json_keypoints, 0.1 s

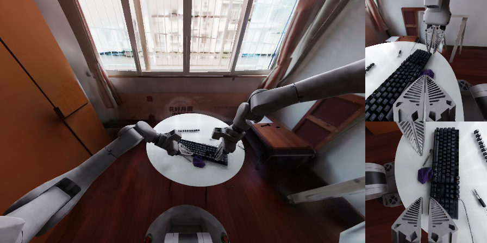R 442 -191 89, 6 20 -98, 97 -26 1, 21. L 462 -28 93, 7 -76 -64, -100 -10 0, 0. Base. Camera 52 26 633, 82 -1 -57, -1 -100 0
{"right": {"points": [434.6, -214.7, 206.7, 421.8, -185.7, 89.2, 461.3, -196.2, 89.4]}, "left": {"points": [452.9, 63.9, 170.4, 451.7, -28.6, 93.3, 471.6, -26.7, 93.3]}, "base": [0.0, 0.0, 0.000]}

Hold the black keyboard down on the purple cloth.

{"right": {"points": [434.7, -214.7, 206.9, 421.9, -185.6, 89.4, 461.4, -195.9, 89.7]}, "left": {"points": [452.8, 63.8, 170.5, 451.7, -28.6, 93.3, 471.6, -26.7, 93.3]}, "base": [9.8, -0.7, 0.009]}
